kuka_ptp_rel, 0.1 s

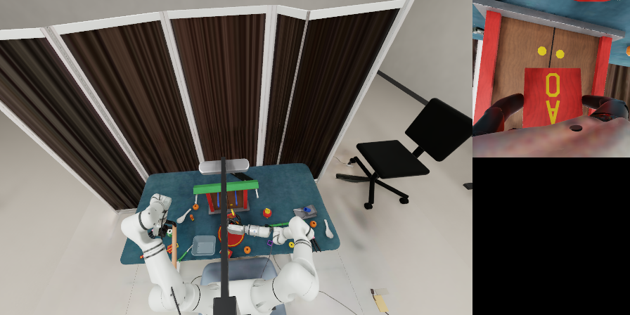R joints 55 -99 4 -62 -118 56 -85, 420 13 148, 94 15 -32, -21 97 -14, 65, tips 0 91 124, -9 145 139, -14 82 80, -29 82 69, -48 84 66. L joints -91 -51 22 -76 43 -52 267, 366 349 205, 25 -65 -71, -4 73 -68, 23, tips -5 98 109, 14 117 136, 14 82 76, 29 81 63, 47 85 58. Camera -106 -20 1255, 69 -2 -73, -7 -100 -4

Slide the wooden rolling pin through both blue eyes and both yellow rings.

R: PTP_REL {A1 0.66, A2 -1.11, A3 1.38, A4 1.39, A5 2.08, A6 -0.97, A7 2.49}
R: GRIP(20.7)
L: PTP_REL {A1 0.59, A2 1.97, A3 -0.01, A4 -2.44, A5 -1.14, A6 1.98, A7 -2.35}
L: GRIP(0.0)
